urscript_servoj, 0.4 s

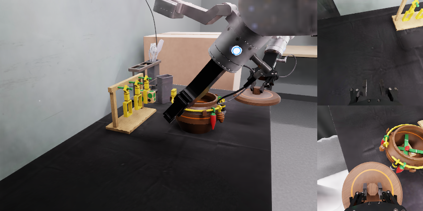R joints 76 77 -99 -131 59 29 16, 301 -95 140, 21 67 -71, 95 -31 -1, 24. L joints -54 88 60 -126 -112 40 38, 425 321 191, 61 -8 -79, -14 -99 0, 29. Camera 275 695 364, 42 -83 -37, -90 -44 -2
servoj([1.3203, 1.3437, -1.7304, -2.2839, 1.0284, 0.5038, 0.2721]) # right
rq_move(168) # right
servoj([-0.9456, 1.5336, 1.0428, -2.1914, -1.9589, 0.7028, 0.6625]) # left
rq_move(150) # left

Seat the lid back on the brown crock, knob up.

servoj([1.3763, 1.1867, -1.6665, -2.1703, 1.1253, 0.5792, 0.2652]) # right
rq_move(255) # right
rq_move(148) # left
